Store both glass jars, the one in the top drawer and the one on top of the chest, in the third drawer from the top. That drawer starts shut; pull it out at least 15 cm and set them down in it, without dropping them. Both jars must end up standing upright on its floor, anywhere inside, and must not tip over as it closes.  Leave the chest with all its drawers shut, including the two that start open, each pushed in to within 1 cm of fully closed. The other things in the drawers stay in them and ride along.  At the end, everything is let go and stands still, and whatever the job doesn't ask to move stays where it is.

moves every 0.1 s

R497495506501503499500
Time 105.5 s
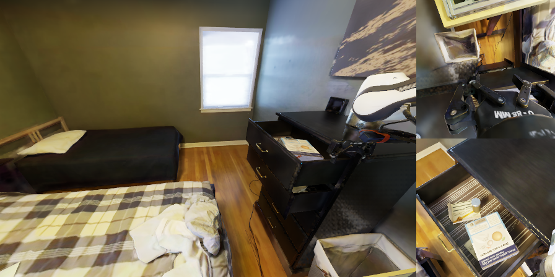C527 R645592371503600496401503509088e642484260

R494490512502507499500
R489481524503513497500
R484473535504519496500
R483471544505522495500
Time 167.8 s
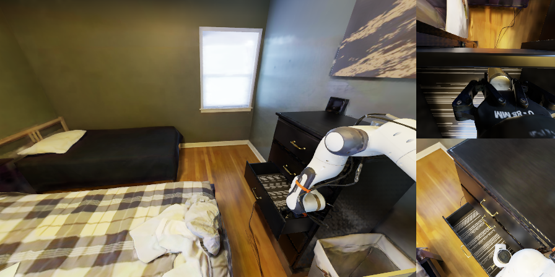C527 R634724400500600500401500487056e638557361

R499500500500500500514
hold
R499498501
R499498501
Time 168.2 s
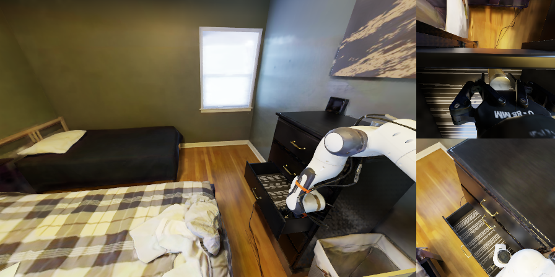C527 R634724400500600500401500487066e637557361

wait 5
R499488499
R499478499
R499456499
R500437496
R500421493
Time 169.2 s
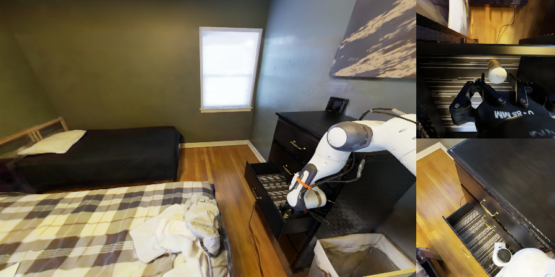C527 R633716403500600503401500487066e637550360

R501411490
R503431485496500500500
R503430483496500500500
R503428483496500500500
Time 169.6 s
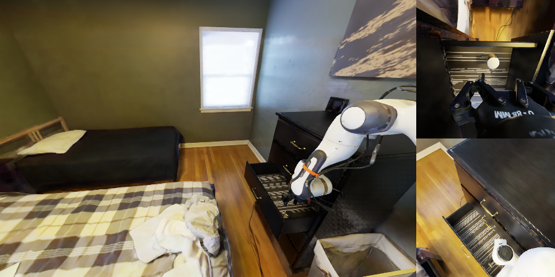C527 R633696404500600503401501487066e638531355

R503422484496500500500
R502414485496500501500e507425452
R501409486497499501500e506424445
R501431485497499501500
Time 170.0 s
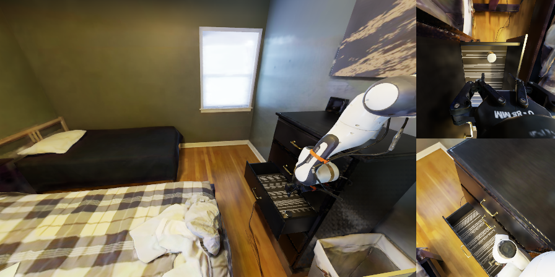C527 R633674405501600503401501489066e639514345

R500432484497498501500
R500432484497498501500
R500425487497498501500
R500417489497497501500
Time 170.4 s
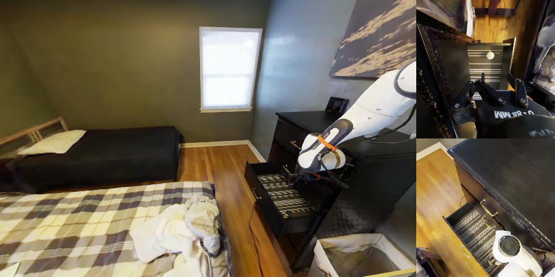C527 R633656404502600502401502489066e640501332

R500412489497497502500
R500411488498497502522
R500412488498497502522
R500414487498497502519
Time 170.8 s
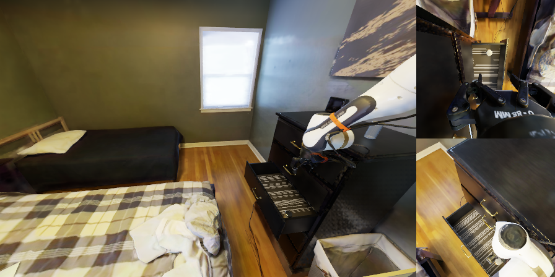C527 R632631405502600502401502489083e640490315

R500416488498497502509
R499417490498497502500
R499417492498497502500
R498417494498497502500
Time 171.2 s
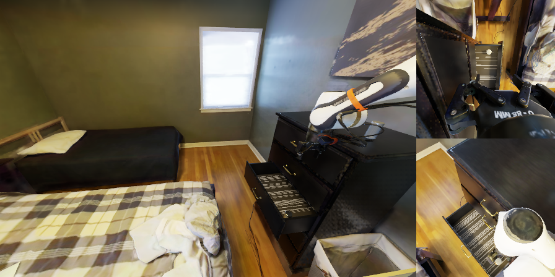C527 R633606405502600502401502490088e641484299

R497418496498497502500
R497419497498496502500
R498419498498496503500
R503421499498496503500
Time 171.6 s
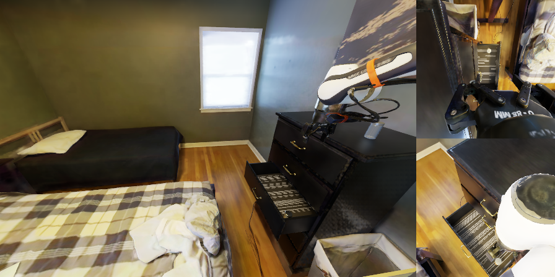C527 R633582405503600502401503490088e641482288

R509422500498496503500
R522427503498496503500
R533431505497496503500
R540447506497496503500
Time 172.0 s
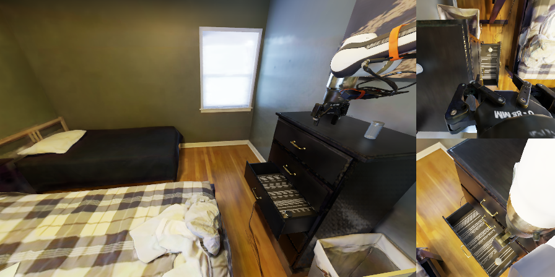C527 R640560406503600503400503490088e642482284

R542461507497496503500
R542472507497496503500
R529483506497495503500
R530489507497495502500
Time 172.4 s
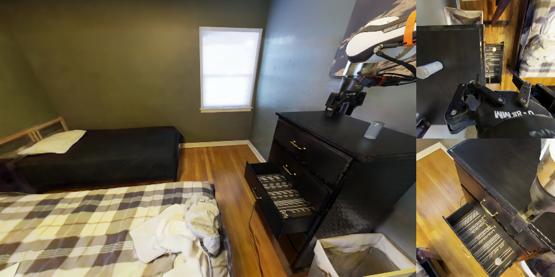C527 R652551407502600503400502491088e643482285

R534493508497495502500
R541493509497495502500
R534494507497495502500
R537496507497495502500
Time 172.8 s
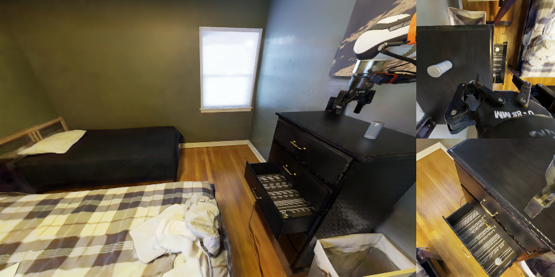C527 R663549409502600502400502491088e644482288

R538498508498495502500
R543499508498495502500
R535500507498495502500
R536500507498495502500
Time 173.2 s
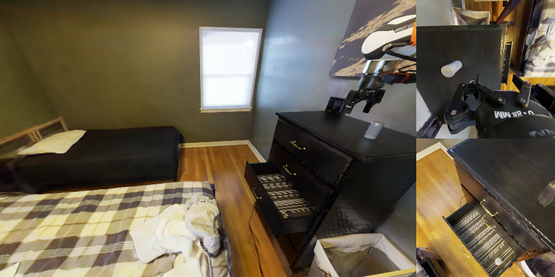C527 R675549410502600502400502491088e646483292

R537500508498495502500
R542500509498495502500
R534500508498495502500
R536501508498495503500
